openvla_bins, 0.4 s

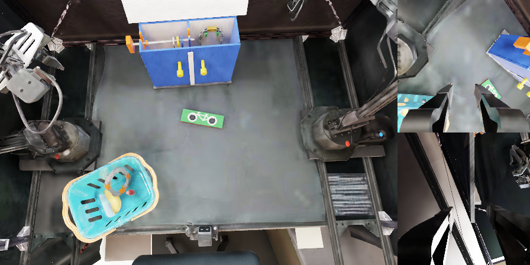R 163 -418 610, -98 16 15, 6 84 -53, 36. L -344 -144 529, 20 7 98, 69 -72 -9, 27. Camera 814, -1 -25 -97

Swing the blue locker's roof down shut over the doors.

118 130 129 128 128 128 146 128 128 128 128 128 128 107
